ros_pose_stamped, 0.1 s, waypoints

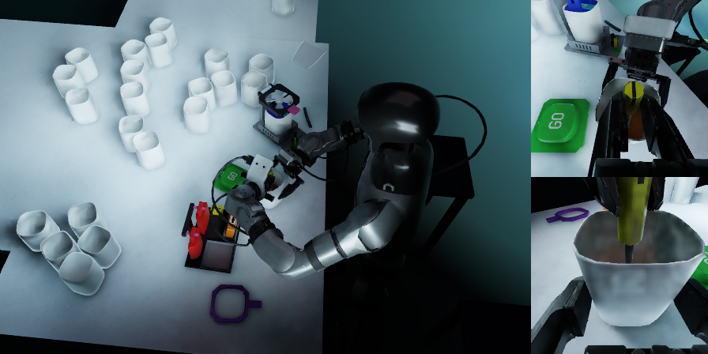R 280 -37 39, 42 86 -29, 90 -44 0, 72. L 282 -26 105, -13 -86 -49, -99 16 -1, 16. Camera 58 608 1090, 20 -53 -83, -94 -35 0
right_pose: {position: {x: 0.2799, y: -0.0366, z: 0.0390}, orientation: {x: -0.684, y: -0.423, z: -0.504, w: 0.314}}
right_gripper: {position: 0.0716}
left_pose: {position: {x: 0.2823, y: -0.0261, z: 0.1051}, orientation: {x: 0.559, y: -0.659, z: 0.330, w: 0.380}}
left_gripper: {position: 0.0158}

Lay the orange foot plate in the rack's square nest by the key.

right_pose: {position: {x: 0.2774, y: -0.0324, z: 0.0413}, orientation: {x: -0.739, y: -0.317, z: -0.545, w: 0.237}}
right_gripper: {position: 0.0588}
left_pose: {position: {x: 0.2829, y: -0.0271, z: 0.1080}, orientation: {x: 0.639, y: -0.578, z: 0.377, w: 0.339}}
left_gripper: {position: 0.0003}
